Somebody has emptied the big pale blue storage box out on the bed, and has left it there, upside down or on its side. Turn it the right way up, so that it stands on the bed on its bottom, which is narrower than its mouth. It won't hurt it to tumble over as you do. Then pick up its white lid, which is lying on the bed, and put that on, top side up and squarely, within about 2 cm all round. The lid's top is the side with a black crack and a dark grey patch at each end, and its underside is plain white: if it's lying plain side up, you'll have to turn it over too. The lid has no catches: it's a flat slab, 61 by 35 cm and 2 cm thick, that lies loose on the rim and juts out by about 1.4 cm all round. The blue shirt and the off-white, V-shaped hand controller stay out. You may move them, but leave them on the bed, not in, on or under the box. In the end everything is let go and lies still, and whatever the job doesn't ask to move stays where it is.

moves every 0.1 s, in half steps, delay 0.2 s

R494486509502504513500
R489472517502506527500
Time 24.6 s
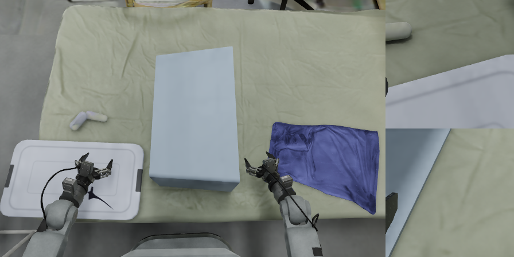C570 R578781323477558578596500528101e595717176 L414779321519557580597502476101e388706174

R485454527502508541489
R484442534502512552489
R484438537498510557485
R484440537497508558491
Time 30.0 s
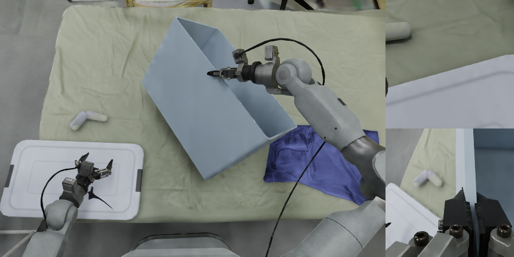C570 R523708380427560533568560541006e616648272 L414779321519557580597502476101e388706174

R492472506504500504495
R490470507504498504495
R490470507504498504495
R493476507
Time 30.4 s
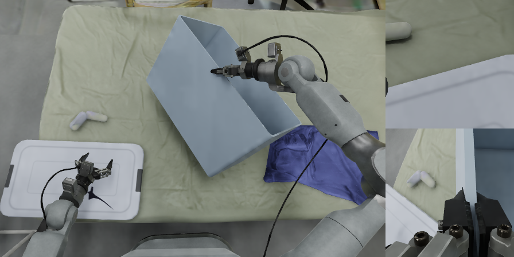C570 R524709381428561534569560541006e615645273 L414779321519557580597502476101e388706174

R499486504
R500492503
R499494501
R499496501
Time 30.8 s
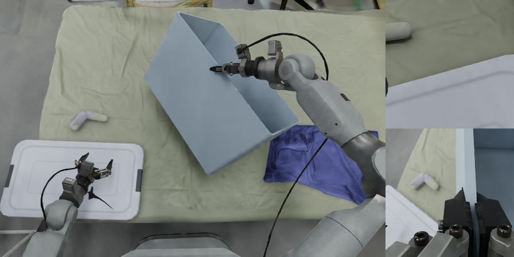C570 R523706382427559534568560542006e615645273 L414779321519557580597502476101e388706174

hold
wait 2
R490518493503500497495
R477538486506500494495
R454550467507500487495
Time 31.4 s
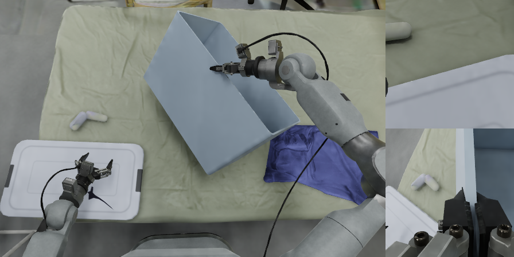C570 R523706382427559535569559542006e615645273 L414779321519557580597502476101e388706174

R438556449505498483495e496482501
R415546432510496479495e490474507
R400538425515496473495
R395544421516496471495
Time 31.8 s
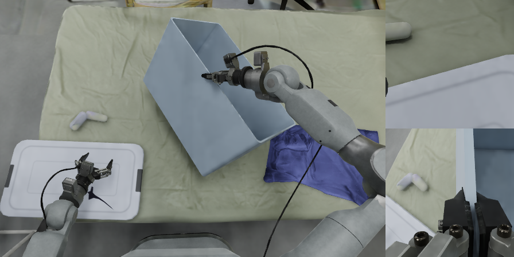C570 R512714376435564541575548545006e614644274 L414779321519557580597502476101e388706174

R395550421515496470496
R401560424515496470496
R407564427516496471495e437520556
R418568435516496471495e427532558
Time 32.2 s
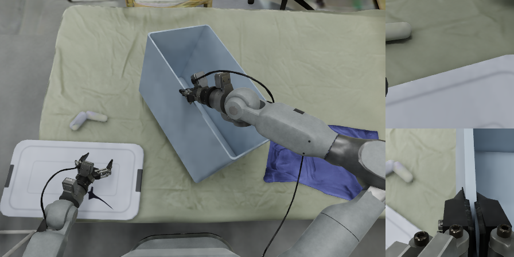C570 R494720365447569548582529549006e607641280 L414779321519557580597502476101e388706174

R423574436515496473495
R440566450511498477495
R458556460508498483495
R474548472507498484495
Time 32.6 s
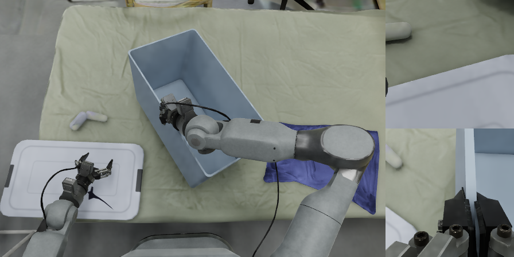C570 R475732352460572557585506552006e591645291 L414779321519557580597502476101e388706174

R480546475505498486496
R483546478505498486495e461534518
R484546479507498487495e461538515
R494534486503500491540
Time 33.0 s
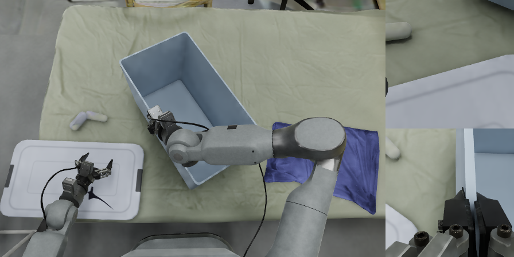C570 R469738348465572560585497552006e581648297 L414779321519557580597502476101e388706174

R504522493500500494540
R513518498500500494537
R514522494500500494518
R514520494500500494506
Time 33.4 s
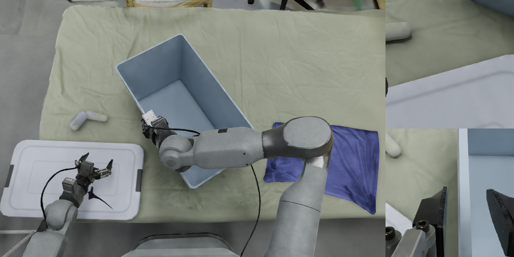C570 R466739347466571561585495552044e577651298 L414779321519557580597502476101e388706174

R514522494
R510518493
R506512494
R503506497
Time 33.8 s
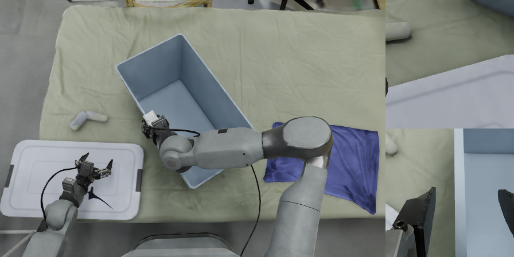C570 R468741347468572561585494552050e577651298 L414779321519557580597502476101e388706174

hold
hold
hold
hold
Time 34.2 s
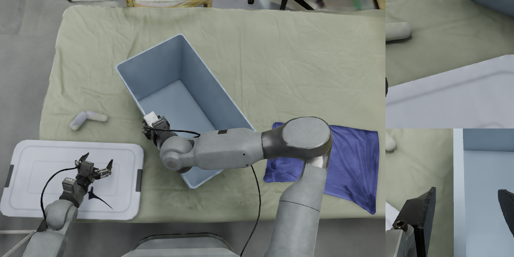C570 R468742347468572561585493552050e578651298 L414779321519557580597502476101e388707175

R508478483 L483510514490488490489
R518454467 L468518527480476478489
R525426451 L454516547477466472476
R530412443 L446520553473458471482
R547422462503496503500e579480462 L444520558471456469473
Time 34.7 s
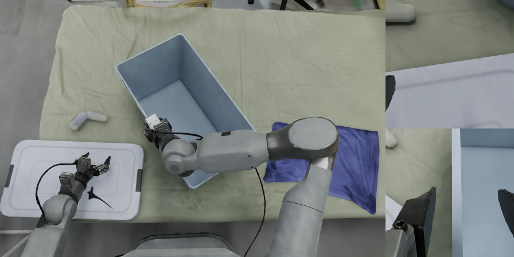C570 R472735341469573561585493552050e583648295 L409783325515566574599486492086e391712181

R565438490506494506500e599494446 L444518560474454469481e509540586
R591464521506494508508 L442518560475452471473e469506592
R605474541506492508508 L444526552474454475481
R620482552504494507511 L446530550473452476473
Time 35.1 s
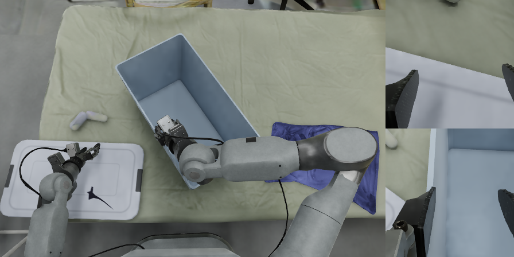C570 R485722338463569562583494556052e601645284 L398788335509578562589465531054e395721196

R618480553506494508507e604520389 L451528553474450475481e510516607
R621482556507496507509e589528388 L449524556476450476473e515512611
R623484557506496508506 L444526555474448478481
R620488557507494510510 L454524547478452482478
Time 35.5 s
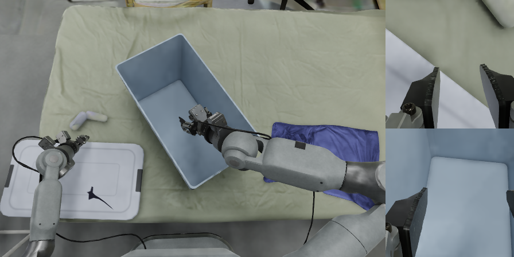C570 R509719348456565562579496561064e622646264 L386794345503588547564462567023e395723216

R627492561507494510507 L463518544484460485486e504484590
R628498560506494508512 L481510523491478492495e480474547
R631498563507494510509 L486504506497494500500
R630502561507492510514e512522467 L500504497
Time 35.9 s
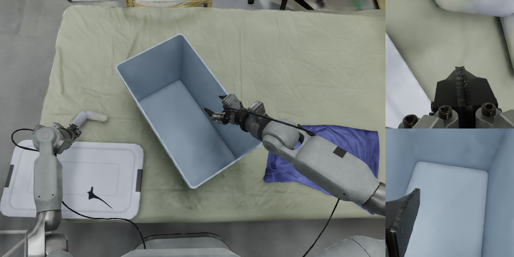C570 R531717358446558561574498567075e631650248 L379798353501593537539465585000e398724233

R635510561507492510510e507524484
R633508561507492510513 Le473480499
R635510561507494507509 Le467476499
R610508550506496506510 L496500499
